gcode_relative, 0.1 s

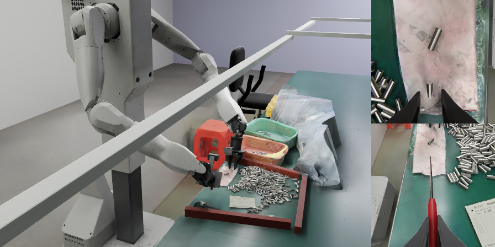R 566 -164 86, -4 79 -62, 100 5 0, 10. L 560 129 23, -2 -28 -96, -100 7 0, 24. Base. Camera 1043 -1499 873, -39 85 -34, 91 42 0

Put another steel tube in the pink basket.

T1 G91 G1 X0.0 Y0.0 Z0.0 A0.0 B0.0 C0.0 S0.0
T2 G91 G1 X0.4 Y-0.1 Z-1.3 A0.0 B0.0 C0.0 S25.0
